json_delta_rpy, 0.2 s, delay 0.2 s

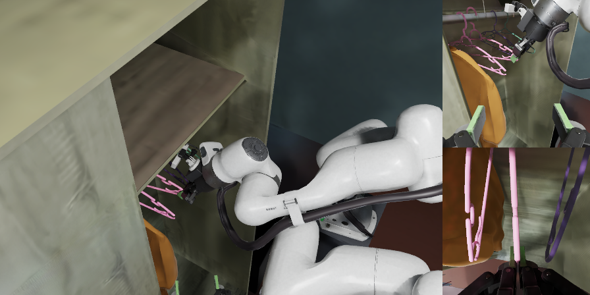R 383 146 358, 60 15 -79, 21 -98 -3, 7. L 181 368 406, 64 -76 -14, -76 -65 1, 90. Camera -107 718 1373, 36 -58 -74, -85 -53 0

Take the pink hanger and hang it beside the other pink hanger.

{"right": {"position": {"x": -1.2, "y": -0.4, "z": -4.9}, "rotation": {"roll": -0.2, "pitch": 0.4, "yaw": 0.3}, "grip": 0.00}}
